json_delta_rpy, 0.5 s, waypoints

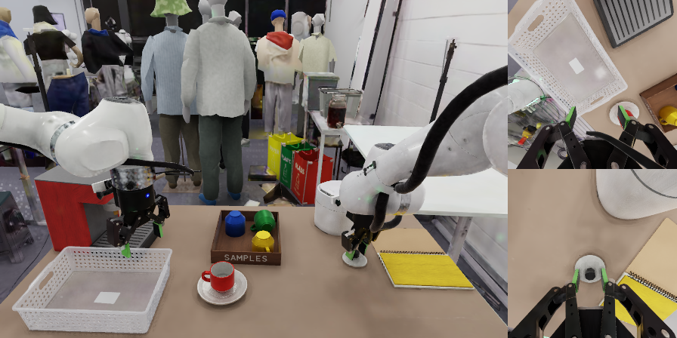R 520 -325 31, 11 6 -99, 50 -87 0, 45. L 376 229 152, 1 1 -100, 83 -55 0, 82. Camera -240 -25 624, 92 0 -40, 1 -100 1

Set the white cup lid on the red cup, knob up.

{"right": {"position": {"x": 0.6, "y": 0.8, "z": -0.2}, "rotation": {"roll": 0.6, "pitch": -0.4, "yaw": 0.0}, "grip": 0.00}, "left": {"position": {"x": 0.2, "y": 4.0, "z": 0.0}, "rotation": {"roll": -0.1, "pitch": 0.9, "yaw": 0.1}}}
